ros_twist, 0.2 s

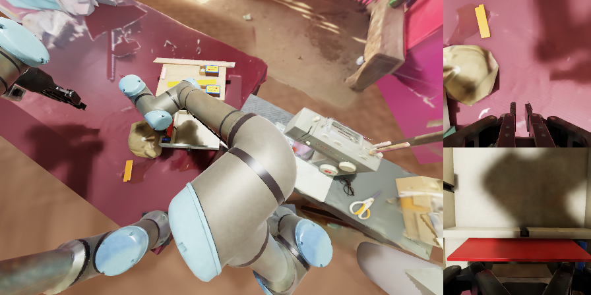R 508 281 33, 0 0 -100, -100 8 0, 80. L 514 569 231, 0 0 -100, 17 99 0, 16. Camera 180 -2 680, 30 -3 -95, -3 -100 2

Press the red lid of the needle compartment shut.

right_twist: {linear: {x: -0.001, y: -0.002, z: 0.094}, angular: {x: 0.00, y: 0.00, z: 0.00}}
right_gripper: {position: 0.080}
left_twist: {linear: {x: -0.066, y: -0.216, z: -0.070}, angular: {x: 0.00, y: 0.00, z: -1.11}}
left_gripper: {position: 0.015}
